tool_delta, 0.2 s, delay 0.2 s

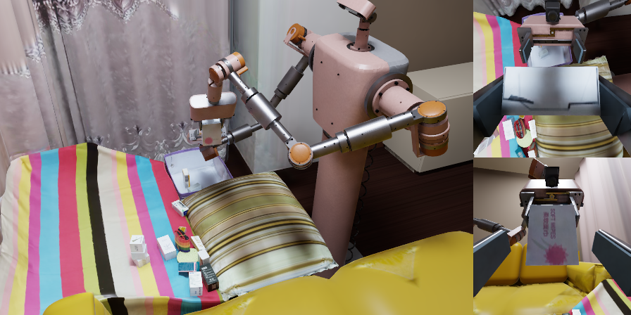R -98 803 1346, 16 -63 -76, -98 0 -21, 78. L -88 748 1292, -11 86 50, 98 0 21, 65. Camera 1122, 0 56 83, 100 0 0

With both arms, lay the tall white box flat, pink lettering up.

R488501515500502500499 L500500500500500500495
